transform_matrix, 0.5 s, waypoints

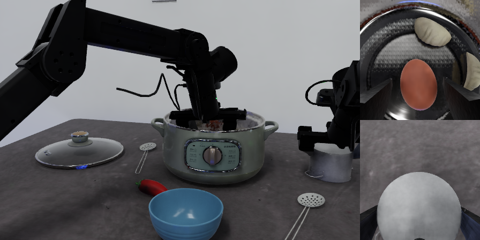R 556 -271 54, 69 4 -72, 6 -100 0, 90. L 507 3 80, 48 -8 -88, -3 -100 7, 60. Camera -201 -127 306, 93 27 -24, 28 -96 0
right matrix: 0.723 0.060 0.688 0.556 0.042 -0.998 0.043 -0.271 0.689 -0.002 -0.724 0.054; gripper: 0.090
left matrix: 0.879 -0.030 0.475 0.507 0.007 -0.997 -0.076 0.003 0.476 0.070 -0.877 0.080; gripper: 0.060

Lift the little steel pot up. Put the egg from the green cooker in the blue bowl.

right matrix: 0.722 0.066 0.689 0.556 0.053 -0.998 0.039 -0.270 0.690 0.008 -0.724 0.054; gripper: 0.070
left matrix: 0.881 -0.032 0.472 0.507 0.005 -0.997 -0.076 0.003 0.474 0.069 -0.878 0.080; gripper: 0.033
